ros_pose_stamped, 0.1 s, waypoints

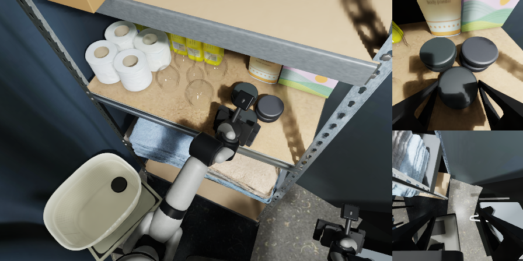R 359 -287 -219, 56 -7 -83, -13 -99 0, 89. L 589 34 17, 70 -37 -61, -47 -88 0, 81. Base. Camera 169 67 743, 45 13 -88, 14 -99 -7
right_pose: {position: {x: 0.3588, y: -0.2868, z: -0.2190}, orientation: {x: 0.954, y: -0.064, z: 0.293, w: 0.019}}
right_gripper: {position: 0.0893}
left_pose: {position: {x: 0.5892, y: 0.0341, z: 0.0175}, orientation: {x: 0.871, y: -0.215, z: 0.429, w: 0.107}}
left_gripper: {position: 0.0815}
base: {forward: 0.0000, left: 0.0000, turn_left: 0.000}

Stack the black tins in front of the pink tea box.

right_pose: {position: {x: 0.3592, y: -0.2871, z: -0.2194}, orientation: {x: 0.954, y: -0.062, z: 0.294, w: 0.018}}
right_gripper: {position: 0.0891}
left_pose: {position: {x: 0.5893, y: 0.0344, z: 0.0178}, orientation: {x: 0.871, y: -0.215, z: 0.429, w: 0.106}}
left_gripper: {position: 0.0784}
base: {forward: -0.0003, left: 0.0004, turn_left: -0.001}
